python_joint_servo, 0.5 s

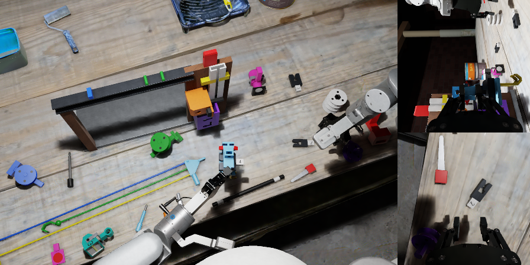R joints 61 80 -70 -85 6 -16 76, 386 -438 87, 7 24 -97, 95 29 14, 32. L joints -39 41 84 -115 45 11 8, 347 -114 178, 45 -90 1, 2 -1 -100, 16. Camera 119 34 1067, 37 -12 -92, -31 -95 0
right.servo_j([1.059, 1.400, -1.224, -1.477, 0.104, -0.288, 1.324])
right.gripper.move(0.032)
left.servo_j([-0.685, 0.718, 1.468, -2.006, 0.791, 0.185, 0.138])
left.gripper.move(0.016)

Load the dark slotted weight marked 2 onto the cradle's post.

right.servo_j([1.019, 1.390, -1.230, -1.340, 0.310, -0.130, 1.311])
right.gripper.move(0.031)
left.gripper.move(0.000)
